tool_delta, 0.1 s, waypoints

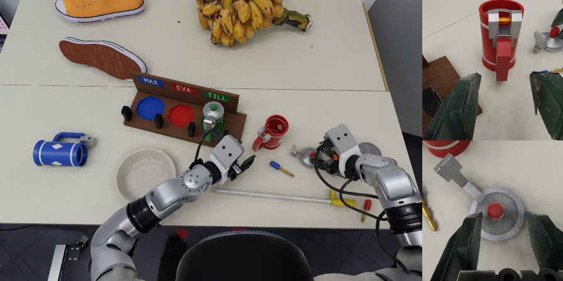R 276 648 235, -35 79 50, 86 6 50, 40. L 84 602 234, 73 35 58, 63 -1 -78, 43. Camera 678, 0 92 39, 100 0 0

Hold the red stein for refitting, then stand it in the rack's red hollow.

R504504497498502500501 L500500500500500499499
